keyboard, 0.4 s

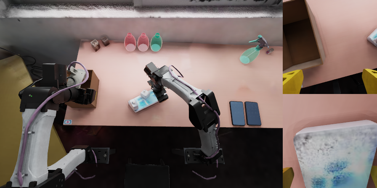R 103 815 309, 4 100 2, 46 0 -89, 93. L -251 592 225, 13 90 41, 97 -2 -25, 73. Camera 852, 1 94 34, 100 -1 0

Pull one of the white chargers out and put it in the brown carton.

R> a16 r17 w4 k5 q2 j10 L> d51 f30 w3 i2 e12 l1 x1
